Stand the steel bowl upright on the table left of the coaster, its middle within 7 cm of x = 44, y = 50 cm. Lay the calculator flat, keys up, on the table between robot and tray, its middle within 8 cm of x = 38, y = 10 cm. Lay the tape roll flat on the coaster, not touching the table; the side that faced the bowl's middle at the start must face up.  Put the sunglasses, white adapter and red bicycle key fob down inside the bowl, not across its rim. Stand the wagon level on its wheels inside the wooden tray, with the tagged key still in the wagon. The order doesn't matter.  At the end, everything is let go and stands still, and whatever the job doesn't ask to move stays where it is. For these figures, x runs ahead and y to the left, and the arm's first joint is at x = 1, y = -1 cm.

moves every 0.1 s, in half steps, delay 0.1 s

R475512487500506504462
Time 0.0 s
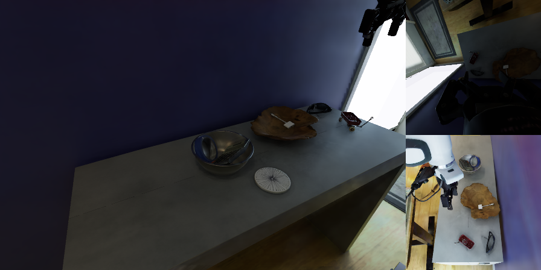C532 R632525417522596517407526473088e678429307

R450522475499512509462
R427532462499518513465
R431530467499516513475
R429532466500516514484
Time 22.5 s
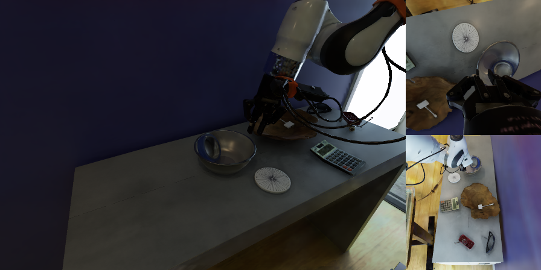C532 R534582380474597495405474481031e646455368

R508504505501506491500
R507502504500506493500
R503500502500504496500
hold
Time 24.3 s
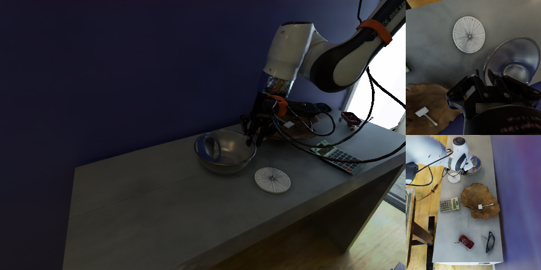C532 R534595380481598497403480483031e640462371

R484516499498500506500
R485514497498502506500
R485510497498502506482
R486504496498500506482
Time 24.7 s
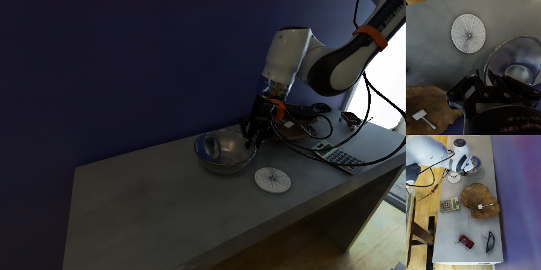C532 R534597380481598496403480483028e639464372

R488500497500500507485
R489498498500500507495
R489498498498500506500
R489498498498500506500
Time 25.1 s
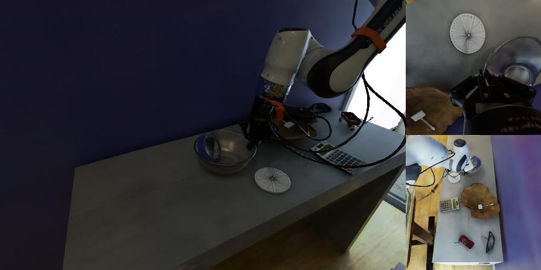C532 R533597380480598497404480483013e638464372

R492498497
R497500498
hold
hold
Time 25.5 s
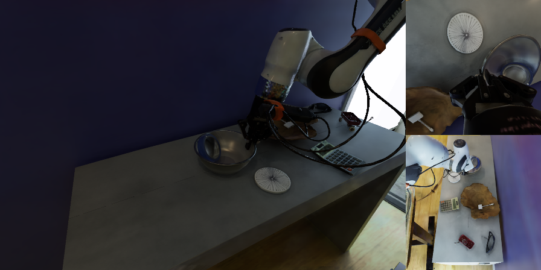C532 R532597380478597496404478483013e638464372

hold
R503500499500500500486
R503498499500500500486
R503498499500500500489
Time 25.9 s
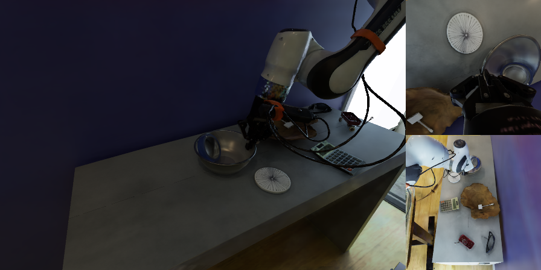C532 R532597380478597496404477483005e638465372

R503498499500500500495
R501498498500500500495
R501498498500500500495
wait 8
R494476494500488500495
R487454487500478500495
R478454479500464500495
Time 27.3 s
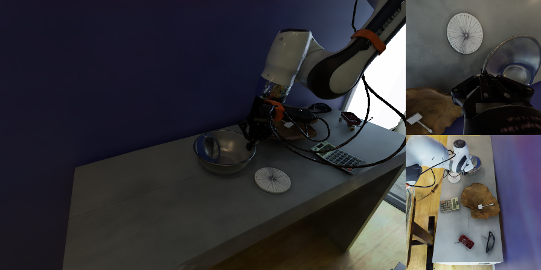C532 R531597380477597496405477481004e638465372

R476462475499456497495
R472476477499452497495
R466486478498450496495
R460494477497448498495
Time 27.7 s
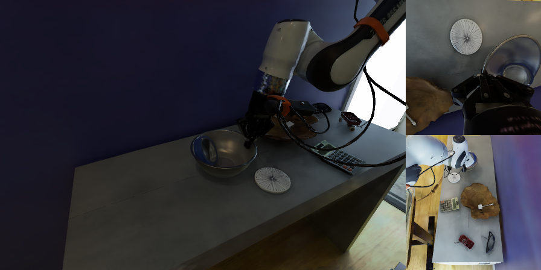C532 R528592375479598493412478458004e639465373

R456500476494448498495
R453502477493448500495
R450502477493448500495
R450500477493448500495
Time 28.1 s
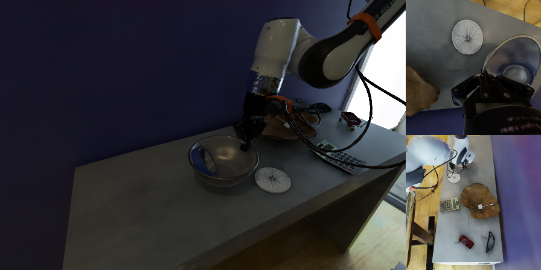C532 R524592370482598488426479437004e637469374

R450500477494448498495
R451506480494452498495
R456510484496458500495
R461514487496466500495e467548503
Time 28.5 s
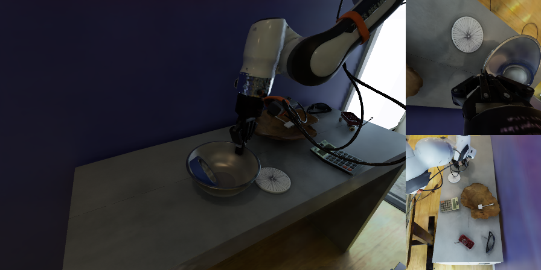C532 R520592366486598483443478421004e634474376

R470518495497478498495
R477518502497486498495
R483520508497492498495
R485520512
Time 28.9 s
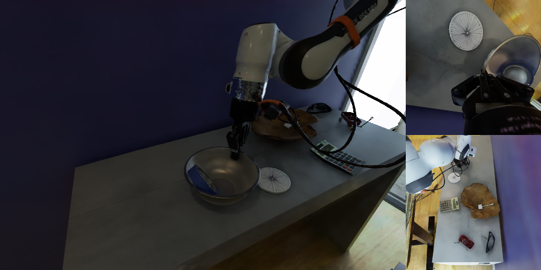C532 R517595364487597481450477416004e632478376

R489522514
R488516511
R488510511
R486506510501498498535
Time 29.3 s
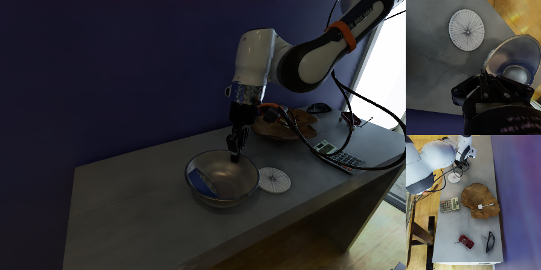C532 R517597364488597480450476416004e631479377

R487502513501498498535
R487502513501498498534
R490504512501498498524
R494506510499498497516
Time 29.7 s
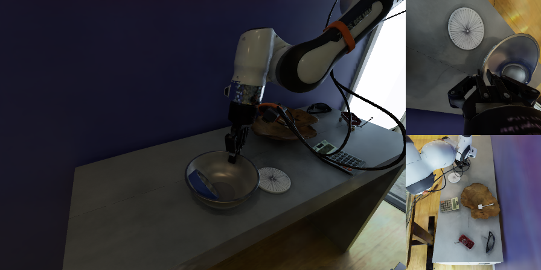C532 R516596365487597481451477416032e631480377

R496508507499498497507
R498508503
R500506500
hold
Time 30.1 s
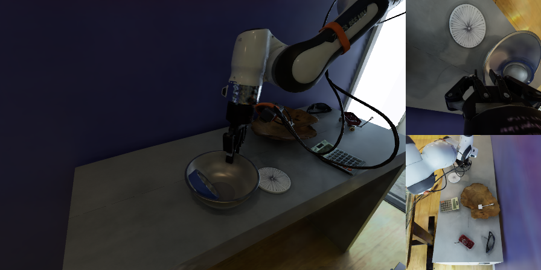C532 R515598366488597480451477416039e630481377

hold
R503496499
R502496501
R502496501
R503496499
R503496499
R503496499
R503496499
R503496499
R503496499
R503496499
R503496499
R503496499
hold
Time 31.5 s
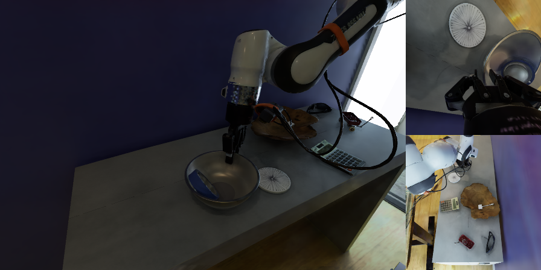C532 R515598366488597480451477416039e630481377

R504500498
R504500498
R502500497
R502500497
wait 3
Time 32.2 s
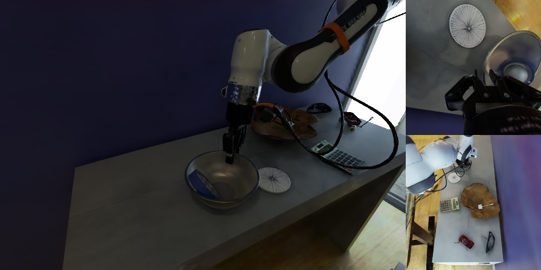C532 R516597365489597480451477416039e630481376

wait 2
R506458509
R511414516
R504402505492510509500
R497408491485518516500
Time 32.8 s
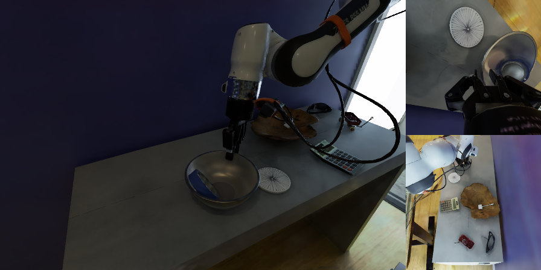C532 R515590366487597479450475417039e632478377

R491444473479524522500
R481476459474530529500
R473496449472532532500
R468500446469534533500
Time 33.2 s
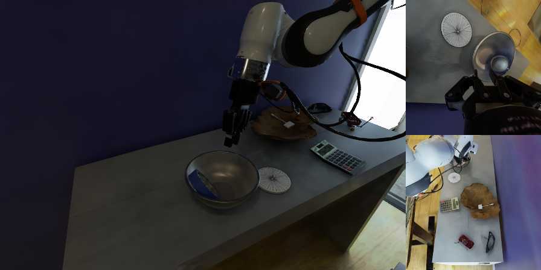C532 R513582362474593473445463425039e638474378

R461496442467536533500
R456492443466536535500
R455490445465536537500
R454488446463536536500
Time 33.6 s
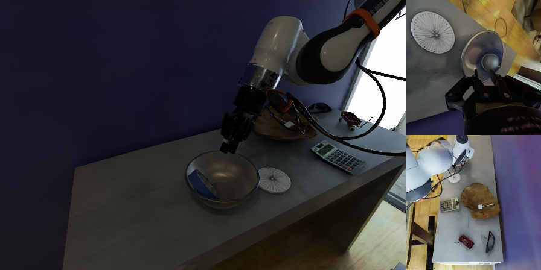C532 R509583354456583466442445440039e640477381

R464490463471528527500
R467492469475526524500e494540513
R469492475476526523500
R467492477479524522500
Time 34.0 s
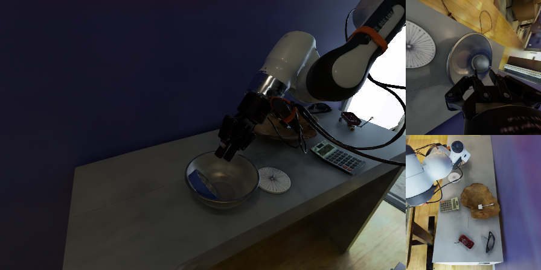C532 R505582348443573463443432454039e640481383

R471496482482518517500
R471496482485518516500
R472496484486518515500
R470496483486518515500
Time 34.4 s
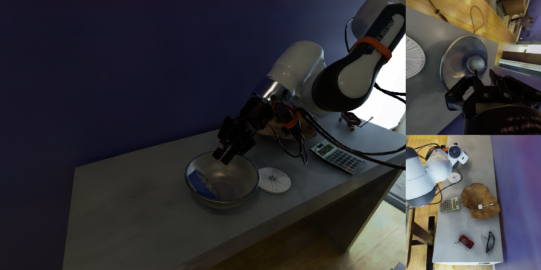C532 R503581345436567463445426462039e639484384

R471496482486516515500
R471496482486516515500
R474496485486516515500
R478498490488514511500
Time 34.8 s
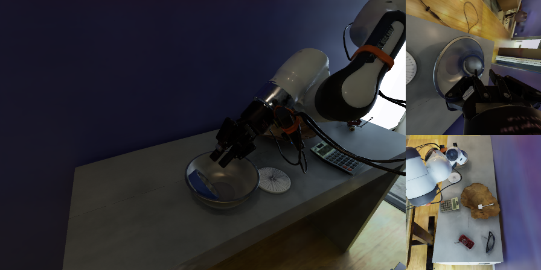C532 R501581342431562463447421468039e637486384

R482498495490510508500
R484496499491508506500
R484496502494508506500
R484494502494508506500
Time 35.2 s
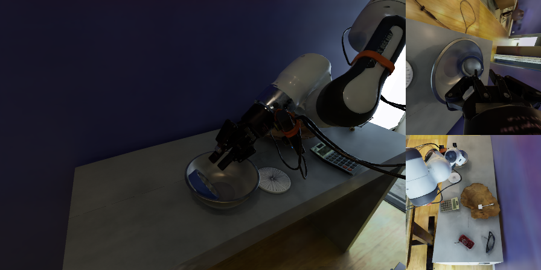C532 R501581342429560463447420471039e637487384

R486496500495506504500
R489500498
R491502499
R492502502
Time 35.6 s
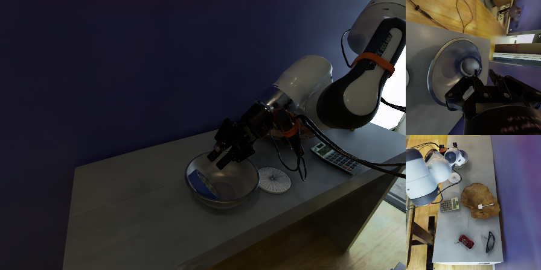C532 R500581341427558464448419475039e636488384

R493500503
R496500502
hold
hold
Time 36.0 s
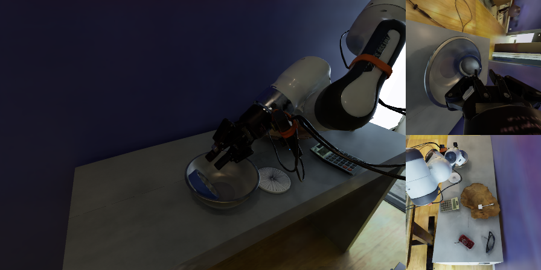C532 R499581342427558464448418475039e635489383

hold
hold
R484514492
R468528487498500499500
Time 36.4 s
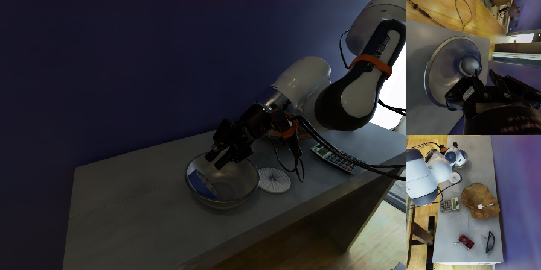C532 R499581341427558464448418474039e634490383

R459536483
R455536481
R459534486
R466528490
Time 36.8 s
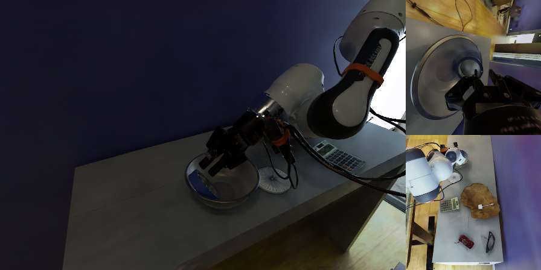C532 R494586338427558464448418474039e630493381

R473522494
R476518496
R481516497
R481514497
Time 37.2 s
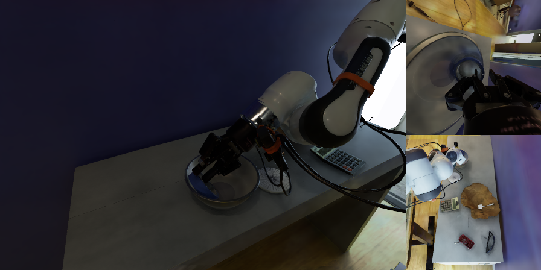C532 R490588337426557464448418475039e627497380

R487512499
R489512498
R489512498
R493510500498500496483
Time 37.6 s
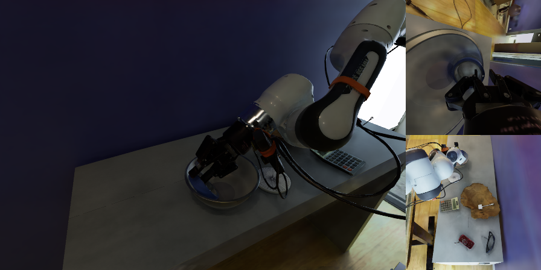C532 R488589336426557464449418475039e626498379

R494508501498500496483
R497506501498500496486
R499506502
R500504500
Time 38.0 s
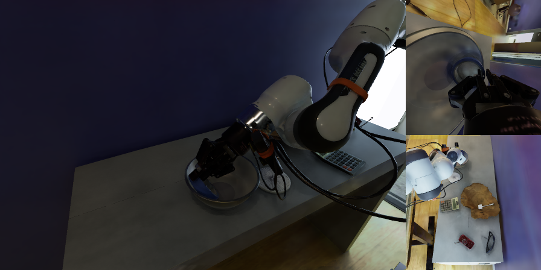C532 R488590337426557464449418475022e625499379

hold
hold
hold
R499496497
